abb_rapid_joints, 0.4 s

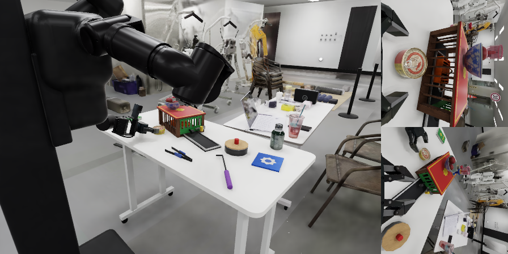R joints -14 -74 41 -138 -71 22 -24, 410 -146 260, 71 49 -51, 57 -82 1, 38. L joints -13 44 -72 -89 47 -23 48, 433 189 36, 94 -1 -35, -2 -100 -1, 104. Camera -326 -869 542, 66 66 -36, 70 -71 0
T_ROB_R: MoveAbsJ [-14.1,-73.9,40.8,-137.7,-71.3,21.8,-23.6], vmax, fine, tool0;
T_ROB_R: g_MoveTo 38.4;
T_ROB_L: MoveAbsJ [-12.5,43.6,-72.4,-89.0,47.3,-23.5,48.4], vmax, fine, tool0;
T_ROB_L: g_MoveTo 104.1;

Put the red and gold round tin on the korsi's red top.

T_ROB_R: g_MoveTo 38.7;
T_ROB_L: MoveAbsJ [-15.3,39.5,-71.4,-81.7,49.5,-23.2,44.3], vmax, fine, tool0;
T_ROB_L: g_MoveTo 104.3;
